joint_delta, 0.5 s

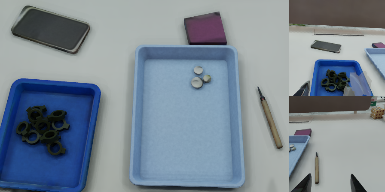R joints 4 19 2 8 2 2, 263 -294 140, 98 2 -19, 0 -100 -6, 46. L joints 0 12 6 2 13 -5, 253 256 171, 96 -23 -15, -21 -97 14, 46. Camera 12 -18 860, 46 3 -89, 0 -100 -3

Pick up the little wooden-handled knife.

R571868652585532494483 L413788700368416538490
